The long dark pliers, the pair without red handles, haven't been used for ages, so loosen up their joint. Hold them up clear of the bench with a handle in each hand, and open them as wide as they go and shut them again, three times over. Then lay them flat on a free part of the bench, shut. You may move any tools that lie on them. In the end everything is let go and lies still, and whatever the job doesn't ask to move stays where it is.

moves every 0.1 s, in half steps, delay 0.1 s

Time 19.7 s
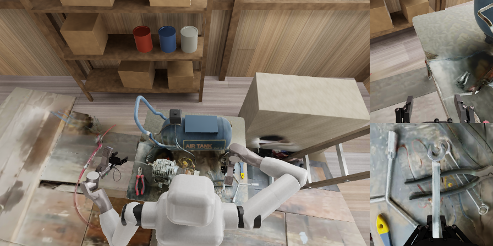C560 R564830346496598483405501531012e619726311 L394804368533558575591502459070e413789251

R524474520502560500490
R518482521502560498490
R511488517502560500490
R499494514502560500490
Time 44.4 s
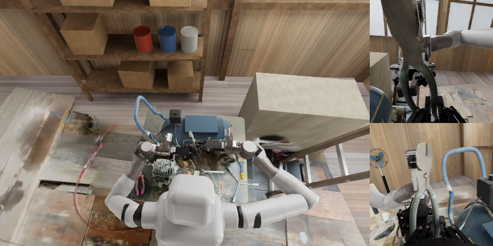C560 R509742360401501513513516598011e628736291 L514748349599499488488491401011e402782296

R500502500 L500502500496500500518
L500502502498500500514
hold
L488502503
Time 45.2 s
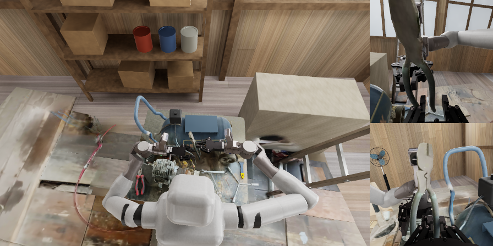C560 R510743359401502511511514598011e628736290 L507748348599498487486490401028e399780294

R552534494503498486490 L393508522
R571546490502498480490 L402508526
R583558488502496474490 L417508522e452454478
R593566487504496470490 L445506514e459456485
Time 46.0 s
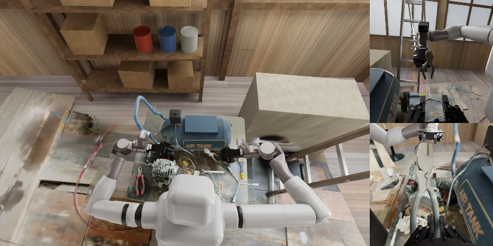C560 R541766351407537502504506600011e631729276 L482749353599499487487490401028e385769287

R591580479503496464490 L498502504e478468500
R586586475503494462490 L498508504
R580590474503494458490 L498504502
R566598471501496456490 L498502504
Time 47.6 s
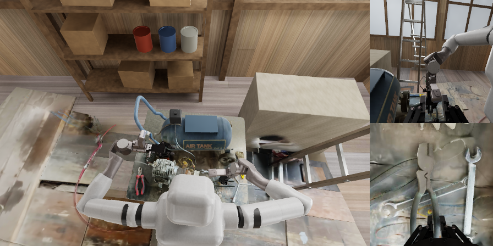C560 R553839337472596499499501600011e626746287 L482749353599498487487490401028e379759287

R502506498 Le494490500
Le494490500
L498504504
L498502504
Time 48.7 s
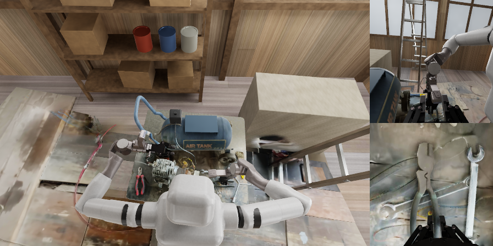C560 R553840337473596499499501600011e626747287 L482749353599499488488490401028e379758287

R500506500
R498504498
R498504500
R498506500
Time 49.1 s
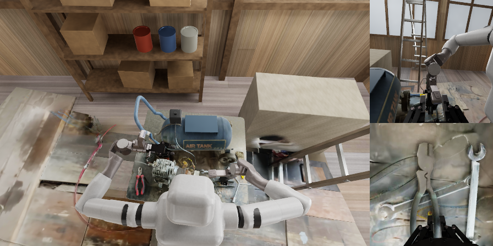C560 R553841337473596499499501600011e626748287 L482749353599499488488490401028e379758287

R498506500
R498506498
R500500500
hold
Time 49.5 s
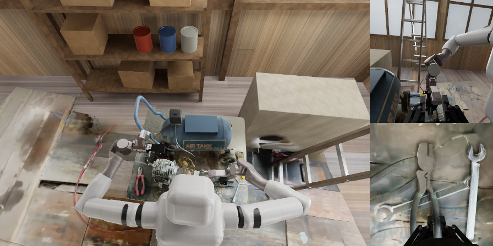C560 R553842337472596499499501600011e626748287 L482749353599499488488490401028e379758287

hold
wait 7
R498500500500500500514
R498498500500500500513
R498498500500500500510
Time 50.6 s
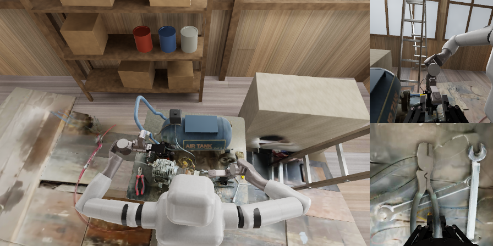C560 R553842337473596499499501600016e626748288 L482749353599499488488490401028e379758287

R500498500
R500488500
R498478500
R498454502
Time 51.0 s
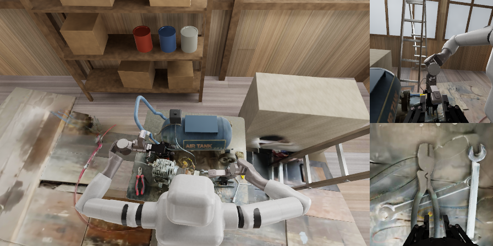C560 R553841337473596498499502600022e626747287 L482749353599499488488490401028e379758287

R500434502
R500426504
R500428506
R500446504
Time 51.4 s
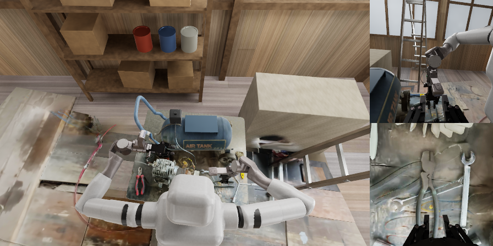C560 R553828336473596498499502600022e627743286 L482749353599499488488490401028e379758287

R500464504
R500482502
R500494502
hold
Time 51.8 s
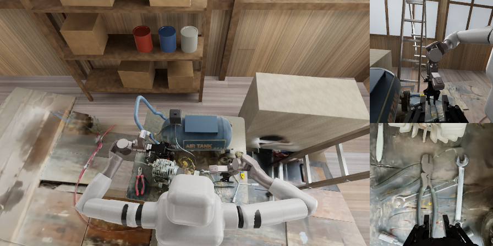C560 R553822337473596498499501600022e628741285 L482749353599499488488490401028e379758287

hold
hold
hold
hold
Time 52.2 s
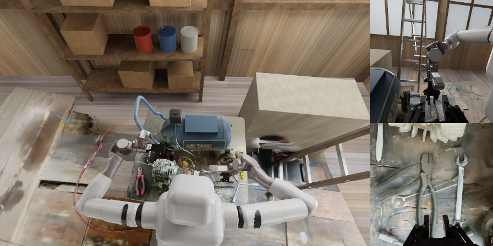C560 R553822337473596499499501600022e628741285 L482749353599499488488490401028e379758287

hold
hold
hold
hold
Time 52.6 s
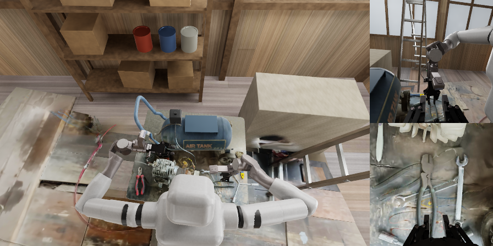C560 R553822337473596499499501600022e628741285 L482749353599499488488490401028e379758287

hold
hold
hold
hold
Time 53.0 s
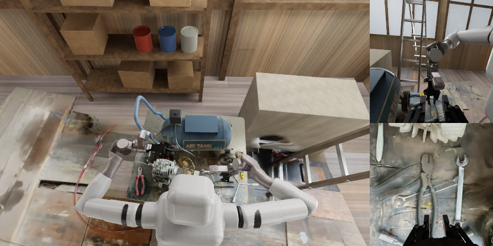C560 R553822337473596499499501600022e628741285 L482749353599499488488490401028e379758287

done
